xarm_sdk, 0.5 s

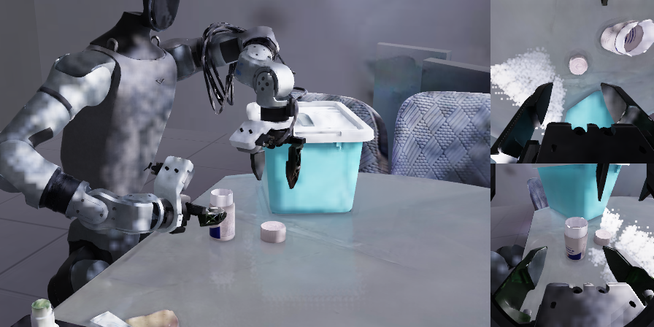R 177 -77 70, 19 95 -26, 98 -21 -4, 81. L 282 1 118, 1 0 -100, -93 36 -1, 69. Camera 612 -935 451, -36 88 -30, 92 38 0
right.set_servo_cartesian([176.7, -76.9, 70.4, -172.1, -74.9, 70.3])
right.set_gripper_position(838)
left.set_servo_cartesian([281.7, 1.3, 117.7, -179.6, 0.4, -110.8])
left.set_gripper_position(713)

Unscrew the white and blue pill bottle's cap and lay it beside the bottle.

right.set_servo_cartesian([179.8, -75.9, 77.0, -175.4, -76.4, 73.5])
right.set_gripper_position(848)
left.set_servo_cartesian([281.0, 0.7, 118.5, -179.7, 0.2, -110.8])
left.set_gripper_position(723)
